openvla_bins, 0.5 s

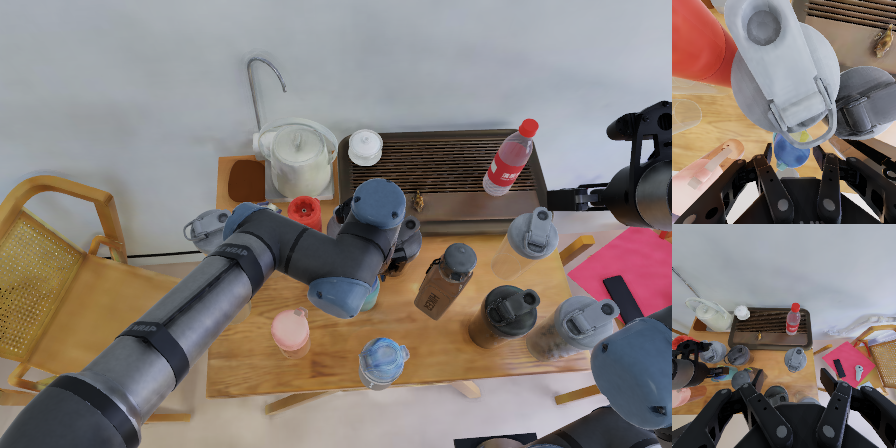R 354 -39 669, -2 -4 100, 100 -7 2, 88. L 58 110 923, -1 45 89, 98 -19 10, 67. Camera 997, 0 -45 -89

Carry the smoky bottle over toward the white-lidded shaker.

128 128 128 128 128 128 255 128 117 107 128 128 128 196
